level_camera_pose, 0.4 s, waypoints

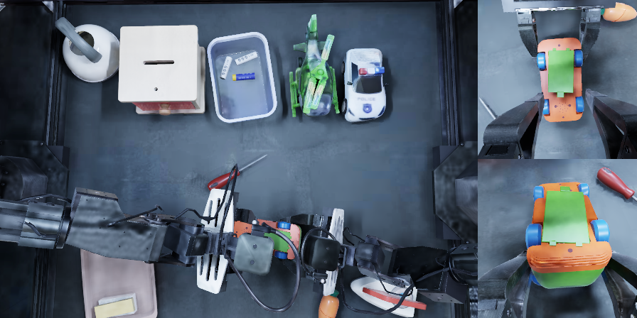R 61 702 -82, -82 56 15, 17 0 98, 60. L -1 622 -73, 58 81 -9, -15 -1 -99, 47. Camera 749, -4 99 11, 100 4 0
R515676230418556515517500598060 L500655232558581491485499401047

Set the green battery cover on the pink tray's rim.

R515675230418556515517500598019 L505663231555583489477502403042
